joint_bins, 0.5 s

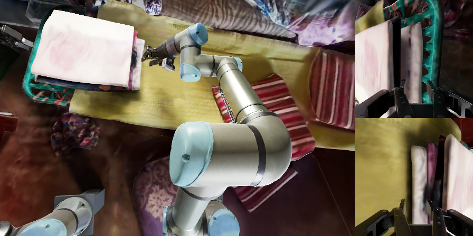R joints 87 -52 91 -130 -50 4, 687 -18 75, 6 65 -76, 7 75 65, 45. L joints 108 -32 45 -83 -127 31, 734 502 89, -7 -65 -76, 6 75 -65, 45. Camera 278 -71 836, 17 -11 -98, -2 -99 11

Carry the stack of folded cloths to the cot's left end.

132 103 129 151 108 132 254 127 103 141 127 146 121 254
